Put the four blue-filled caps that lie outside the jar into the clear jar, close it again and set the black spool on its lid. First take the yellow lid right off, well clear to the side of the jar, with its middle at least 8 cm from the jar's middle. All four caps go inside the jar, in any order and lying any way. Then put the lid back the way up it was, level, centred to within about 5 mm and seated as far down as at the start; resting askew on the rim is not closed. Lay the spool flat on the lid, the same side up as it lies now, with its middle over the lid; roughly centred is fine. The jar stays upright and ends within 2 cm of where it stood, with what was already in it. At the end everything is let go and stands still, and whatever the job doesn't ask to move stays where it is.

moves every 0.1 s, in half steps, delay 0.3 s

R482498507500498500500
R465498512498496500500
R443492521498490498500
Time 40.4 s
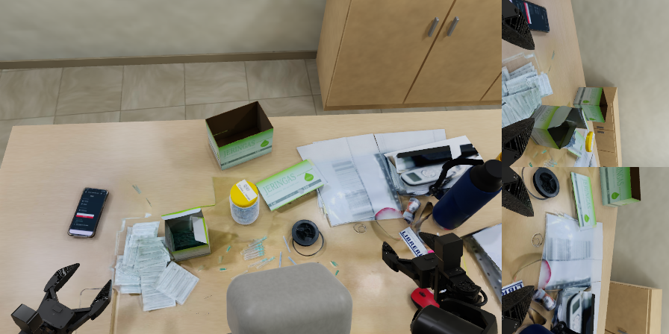C560 R595756343481559579597499525093e580746225 L403754323541525588591499458092e433730201

R433490525498488498500
R433490525498488500500
R431492525498486498500
R429492527498482496500
R425490526496480498500
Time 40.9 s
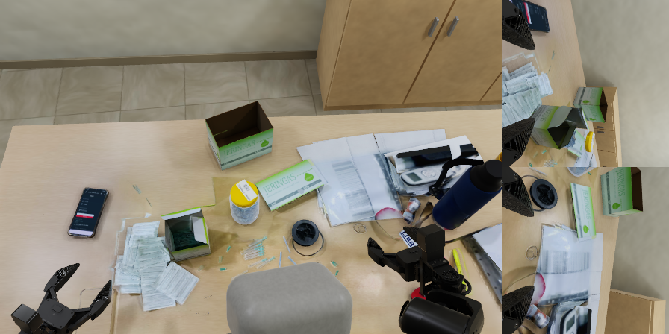C560 R584755347476561576595499530093e584746231 L403754323541525588591499458092e433730201

R457494516498490498500
R457494518498486498500
R441496521494480496500
R429492527494476496500
R455494518496486498500
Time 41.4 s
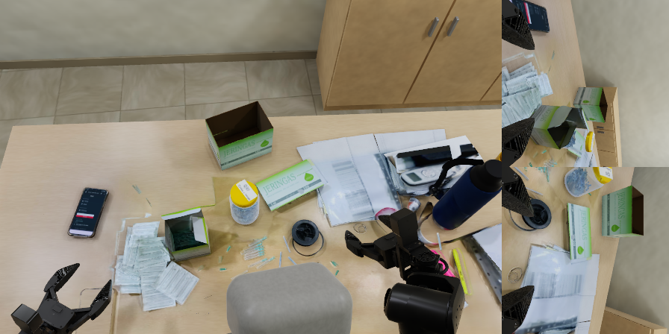C560 R569754352468564570591499542093e590746242 L403754323541525588591499458092e433730201

R453498516496486496500
R435500521494478496500
R423498526494474496500
R459496518496486496500e486496547
R457496516496486496500
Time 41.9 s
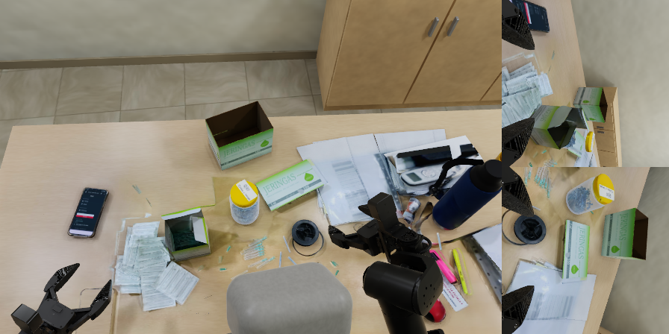C560 R555753357459568561583499556093e591746256 L403754323541525588591499458092e433730201

R439500521496480496500
R429496525496476494500
R429496525494474492500
R429496525494472492500
R443496523496476492500
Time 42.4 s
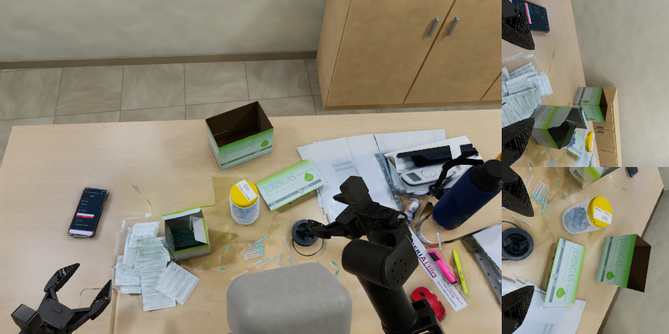C560 R541753362452572550572499570093e588743271 L403754323541525588591499458092e433730201

R441496523496474492500
R435498523496470492500
R453498518498480494500
R455498516498478492500e494466546
R443500519496468490500e493454558
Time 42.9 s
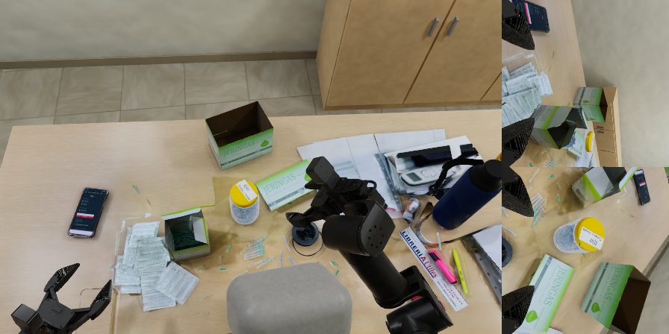C560 R524753367447578534553499585093e586736287 L403754323541525588591499458092e433730201

R445498525497464488500
R449498524497466488500
R451500518495466488500
R455500518497466486500e487438557
R459502516499466486500e490432553
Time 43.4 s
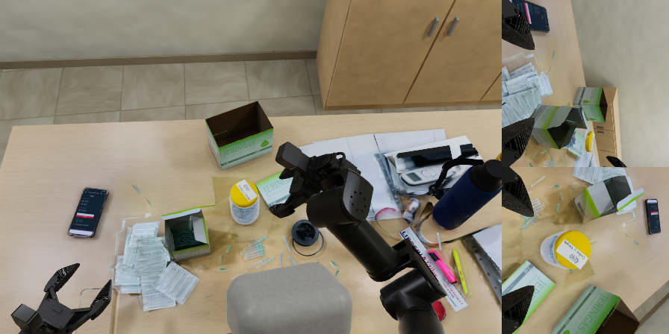C560 R511753371446583517528499596093e582727300 L403754323541525588591499458092e433730201

R469500519501466486500
R469504517501466486500
R469504513501466488500
R473506511501470488500e474442533
R478506511500478490500e479444529
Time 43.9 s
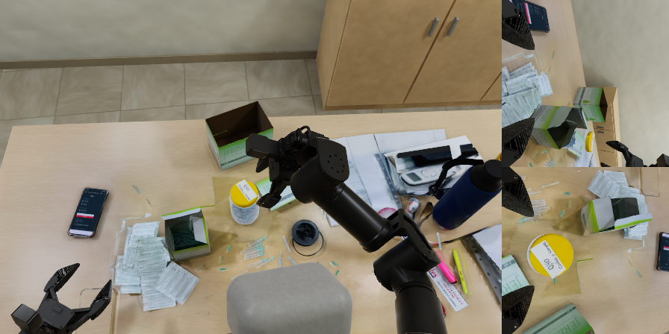C560 R500754375453588499496499600093e577714311 L403754323541525588591499458092e433730201

R491502512502486492500
R490504508502490496500
R488506505502492496500
R488506503500492496500e490472510
R490504502500492498500e495468512
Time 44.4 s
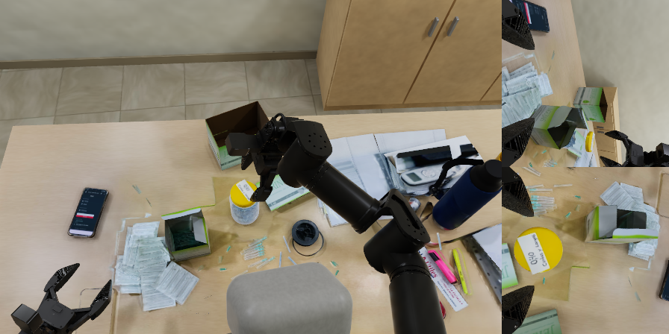C560 R494755377461592490475500597093e570703318 L403754323541525588591499458092e433730201

R498504508502496496500
R498508506502496498500
R494508502
R496506502
R498502500e500488504
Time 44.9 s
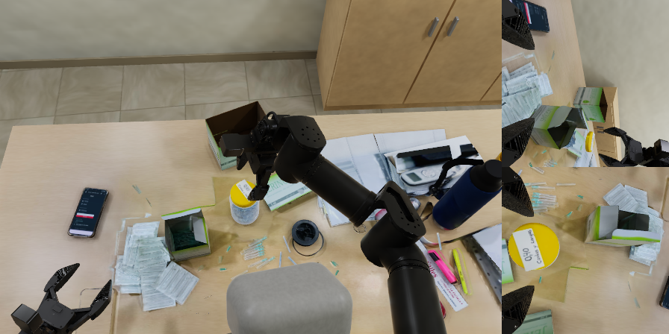C560 R492757378464592488469500595093e568698319 L403754323541525588591499458092e433730201

Re500488504
R504500502
hold
hold
hold
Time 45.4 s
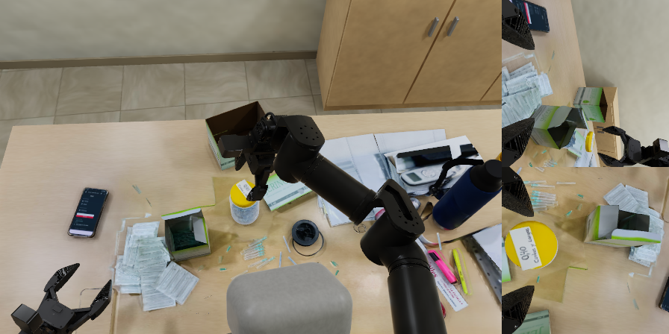C560 R491758378464592488468500595093e567697320 L403754323541525588591499458092e433730201

hold
hold
hold
R502508496
R504518492
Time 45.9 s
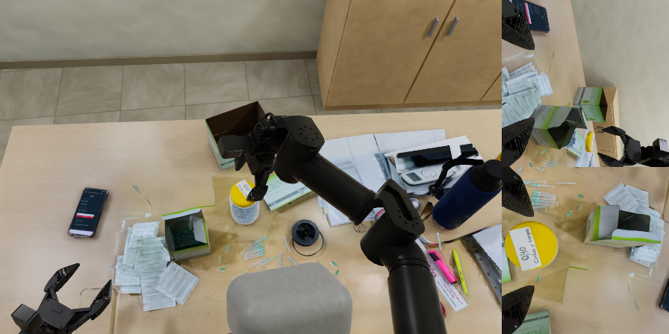C560 R491758378464592488468500595093e567698320 L403754323541525588591499458092e433730201

R505526488
R505526488
R504518492
R502516496e504494502
R500514498e502492502
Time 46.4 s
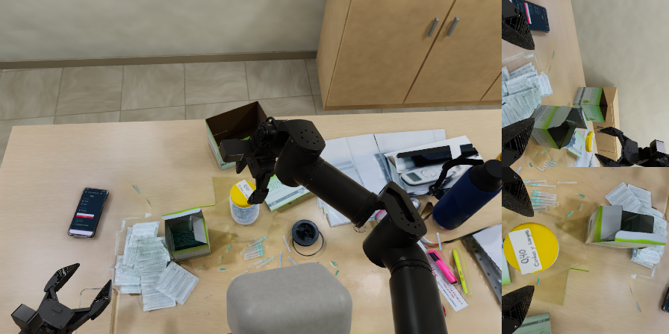C560 R492761377464592488468500595093e569699319 L403754323541525588591499458092e433730201

R504512500
R502510500
R502512500
R502514500
R500512498
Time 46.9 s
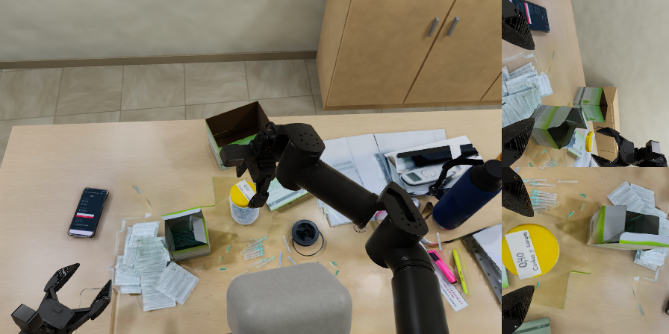C560 R492764376464593488468500595093e570699319 L403754323541525588591499458092e433730201

R500508498500500498476
R498504498500500498476
R498502498500500500481
R500502500500500500490
R500502500500500500490
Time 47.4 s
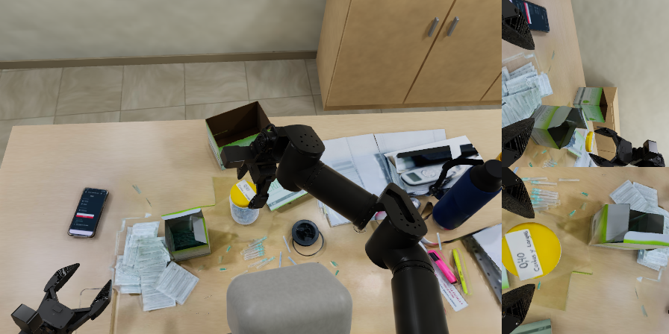C560 R492766376464593488468500595085e570700319 L403754323541525588591499458092e433730201

R500502500500500500490
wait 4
R500496498
R500488498
R500476500
R500464502
R498456496
R495454488
R486470463
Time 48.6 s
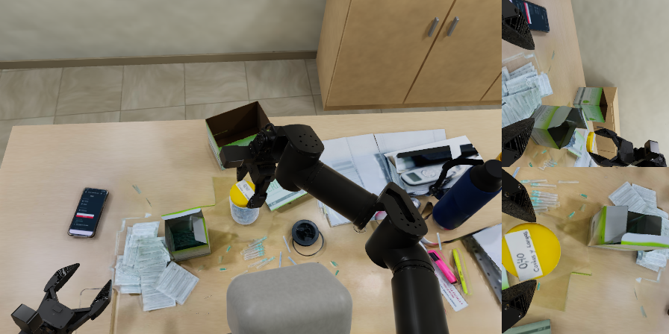C560 R492764375465593488468500595080e570699319 L403754323541525588591499458092e433730201

R477486443
R477498443
R481506443
R481514439e514510495
R477518429e510512494
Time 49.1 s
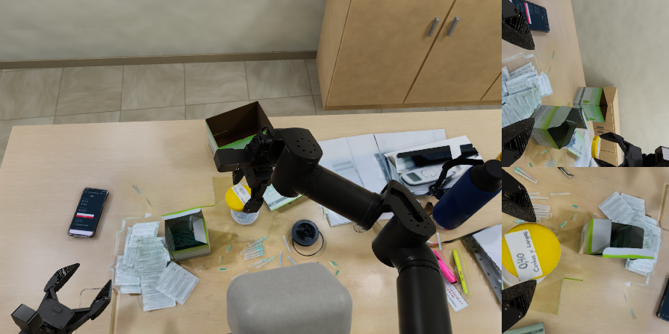C560 R489757368465593489469500595080e573698319 L403754323541525588591499458092e433730201

R488510457
R486512457
R483518447
R477524431
R477526431
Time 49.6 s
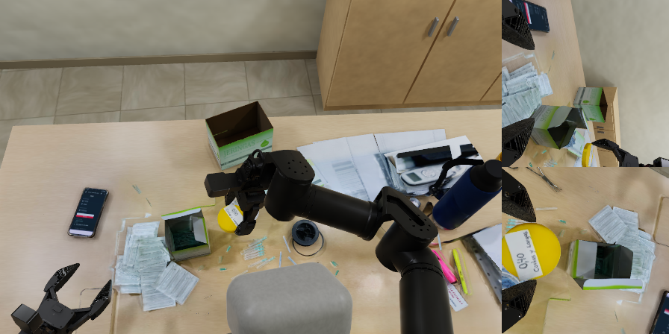C560 R484760354464593489469500595080e575702317 L403754323541525588591499458092e433730201

R477528431
R481524443
R481526445
R479532441
R484524453
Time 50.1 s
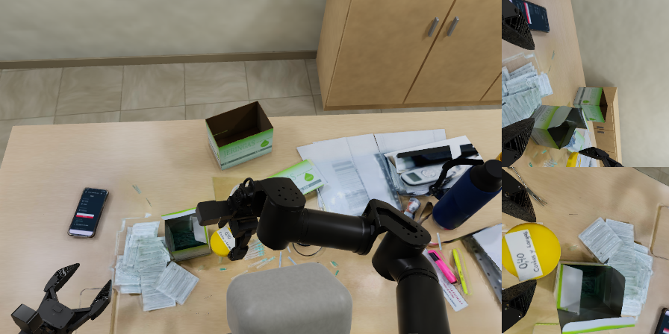C560 R479767339465593489469500595080e574708315 L403754323541525588591499458092e433730201

R486524457
R484530455
R481538441
R484536449
R488534457
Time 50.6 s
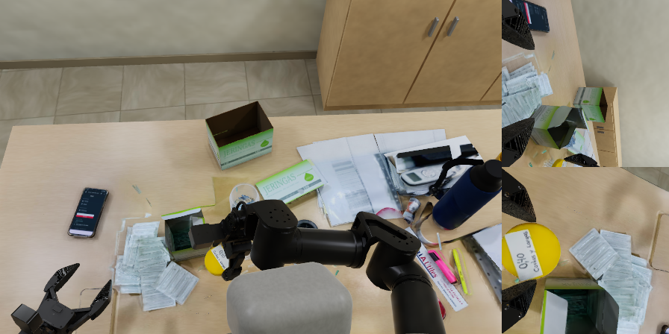C560 R475774328464593489469499595080e572715311 L403754323541525588591499458092e433730201

R488534461
R490534466
R491534470
R493534478
R495534480
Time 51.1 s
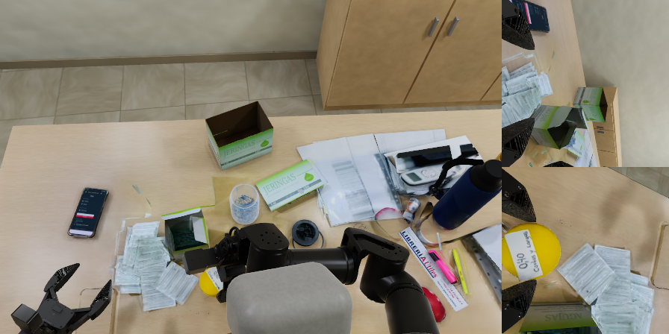C560 R472783317464593489469499595080e569722307 L403754323541525588591499458092e433730201

R497532486
R498526490
R498516496
R500514496
R500514498
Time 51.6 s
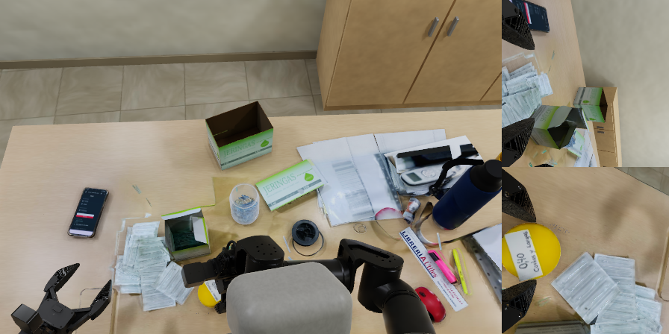C560 R470791313464593489469500595080e568726303 L403754323541525588591499458092e433730201

R502514498
R502512502
R502512500
R502512500
R502512500e502496504
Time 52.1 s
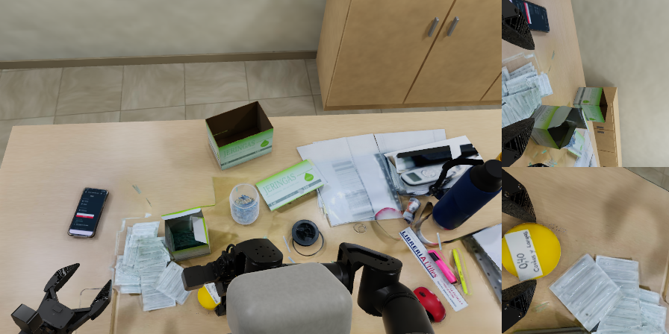C560 R470795312464593488468500595080e568728301 L403754323541525588591499458092e433730201

R502506502500500500514e502494506
R504500506500500498513
R502498506500500500510
R502498502500500500505
hold
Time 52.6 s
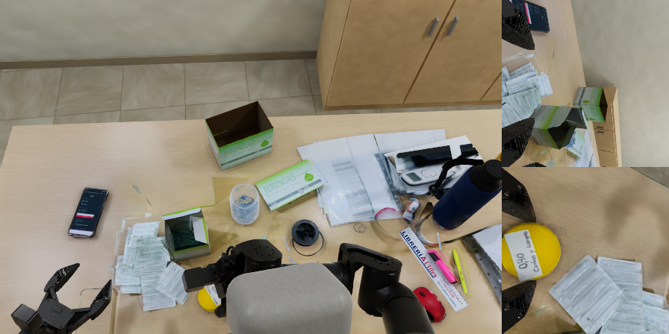C560 R470797311464593488468500595084e568728301 L403754323541525588591499458092e433730201

hold
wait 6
R500482500 L520502503498504500460
R500466500 L540506504498506502460
R504448508 L562510507496512502460e477468477
R513442511 L572512507494516502473e461458476
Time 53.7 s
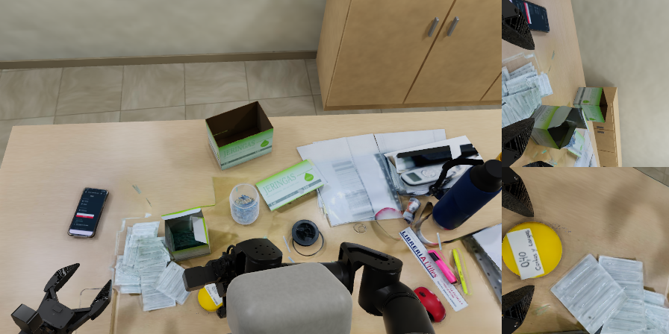C560 R470797312465593488469500595092e568727302 L404754323541525587590499457090e433729200

R517440517 L580516504492520502489
R527444523 L580514506492522504500
R533448528 L576512508492522504500e452474500
R540452532 L576510508492524504500e442472505
R525466521 L556510501492518504500
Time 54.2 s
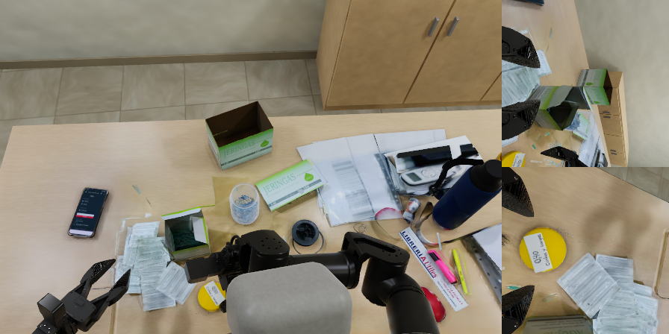C560 R474784314465593488468501595092e571722306 L419757325551530581585499447045e428724197

R527470523 L554510503494516504500
R537466524 L564512505494520506500
R544460536 L576512508492524506500
R527472523 L554506507496518504500
R529474525 L554504505496518504500
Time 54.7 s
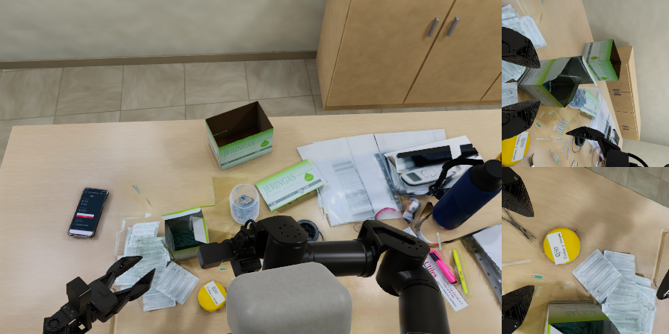C560 R482774319465593487468501595092e578716310 L435760326562537569575499434045e418720199

R539470524 L564512507494520506500
R548464538 L577510510496524506500
R531474525 L554506505496516504500
R531476525 L554506505496516504500
R539472526 L564510507496520506500
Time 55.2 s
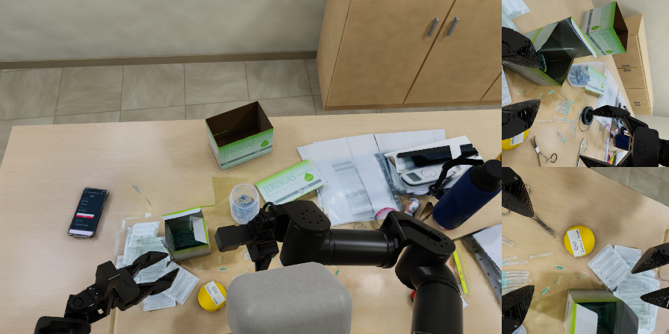C560 R492766326465593488468501595092e588710311 L450763328570544556563499422045e410721206

R550468538 L576510508496524508500
R533478526 L554506505498518506500
R533480526 L554506503498518506500
R541474528 L562514505496520508500
R552470542 L574512509496524508500
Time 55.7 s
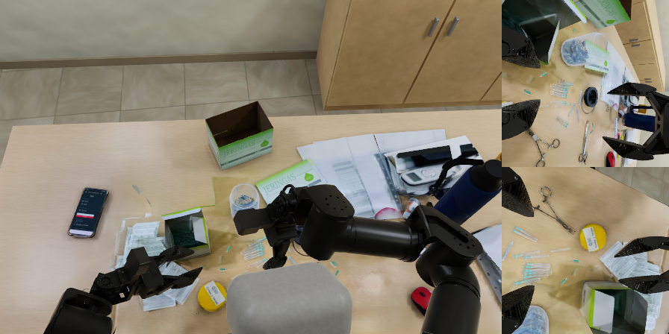C560 R502759333465593488468500595092e597704310 L465765330576550542549499413045e402723218

R535480528 L552508506498518504500
R537482528 L550510506498518506500
R545476530 L562518505496522508500
R556470543 L572514509498526510500
R556470541 L568516507498526510500
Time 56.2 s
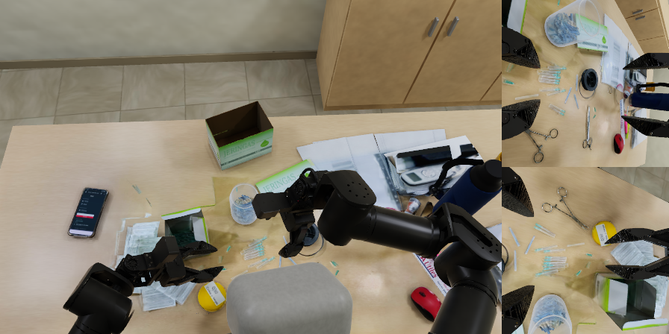C560 R512754339465593488468500595092e604699308 L479768331578555528535499406045e397725234

R556472541 L564514507498526510500
R556472541 L560514505498524510500
R556474541 L562514507500526510500
R556474541 L562516505500528510500
R548478534 L550512506500524510500
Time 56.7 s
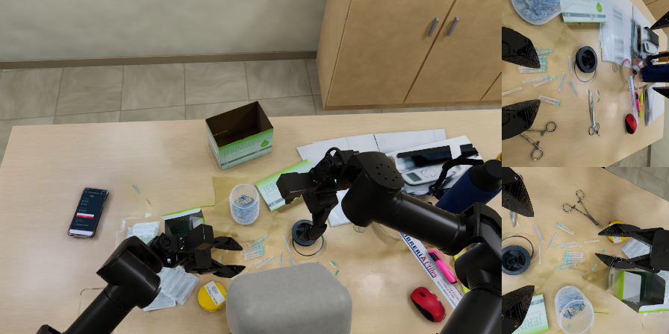C560 R525746348465593488468500595092e612694305 L495772333577563510514499401045e399729256

R539482528 L552514506501526512500
R533486524 L558518507501532514500
R521492515 L560518505503536514500
R506498506 L554518507505538514500
Re504482502 L548520506505538514500
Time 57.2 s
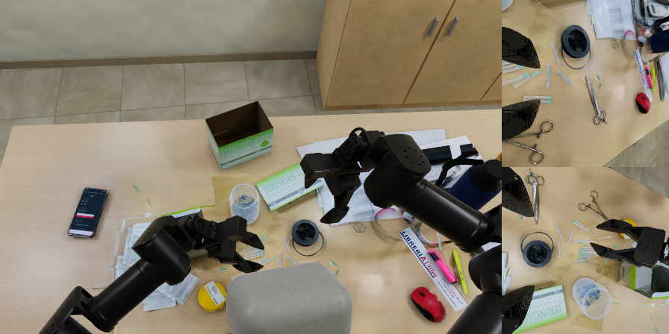C560 R537741356465593488468500595092e616690303 L508776334570571492490499400045e408731275

Re504480502 L544520506505536516500
R504500504 L538520504507536516500
L536518504509536514500
L530520505509534512500
L524518505509532512500
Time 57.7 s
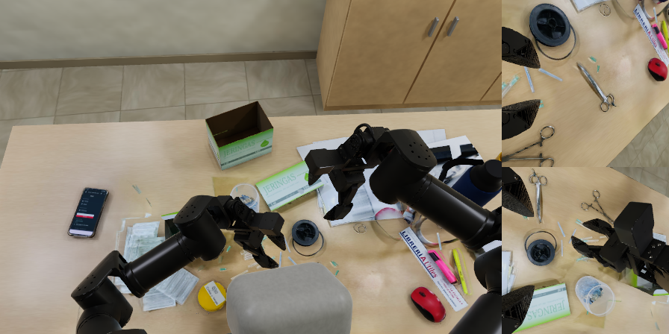C560 R539740358464593488469500595092e617687302 L520781335555580474458499409045e422729294

L514514503506522508500
L512512503504516506500
Re504484500 L508514502502514506500
Re504482500 L510510502504512504500
R506500502 L506510502504510504500
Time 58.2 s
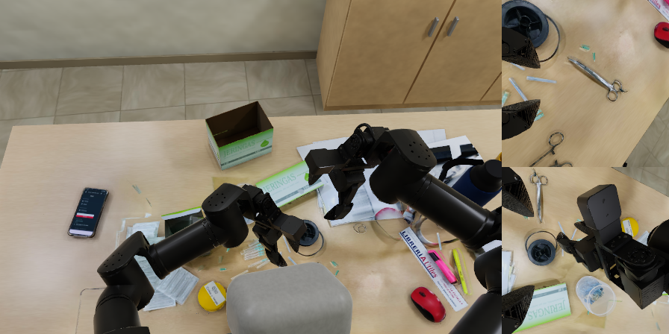C560 R539740358464593488468500595092e617687302 L527785336540586467436500423045e433725304

L504510500502508504500
L504510500502506502500e507488514
L504510502502506502500e505486512
L498508502
L500504500
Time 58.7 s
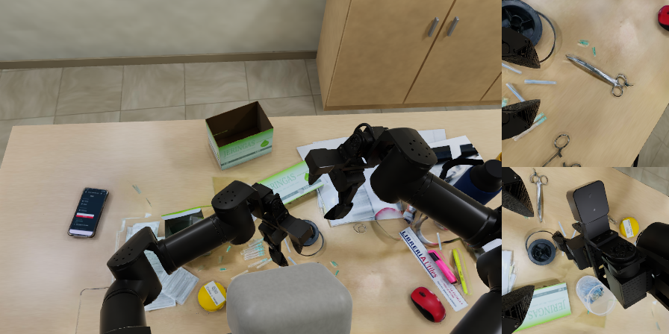C560 R539740358465593488468500595092e617685302 L528788336534588466429500429045e437724306

hold
hold
hold
L502506500500502500477
L504510498500502500477
L506512496500502500483
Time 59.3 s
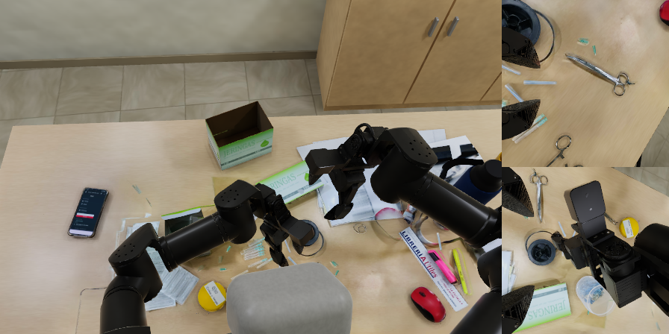C560 R539740358464593488468500595092e617685302 L529789336533588466428500431045e438723308

L506512496500502500494
L504514494
L502514496
L502516496
L502516496
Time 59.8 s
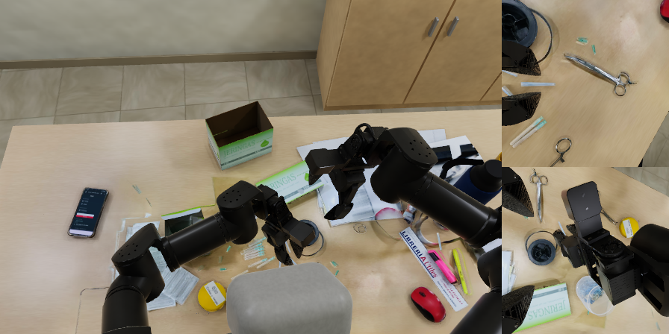C560 R539740358464593488468500595092e617685302 L530791336532588466427500432023e439723308

L502516496
L500514496
L500510496
L500506496
L500504498e498492506
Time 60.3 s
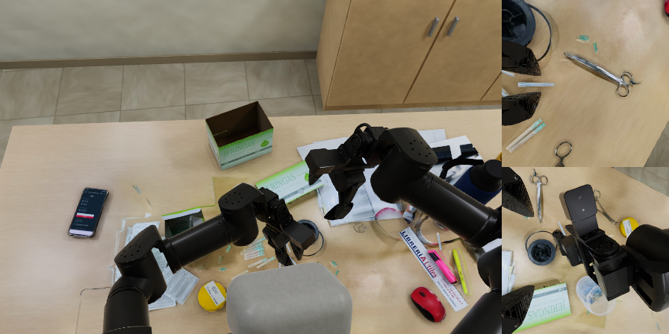C560 R539740358464593488468500595092e617685302 L530794335532588466427500432023e440724307

L500506498e498492506
L496506502
L498504500
L500504500
hold
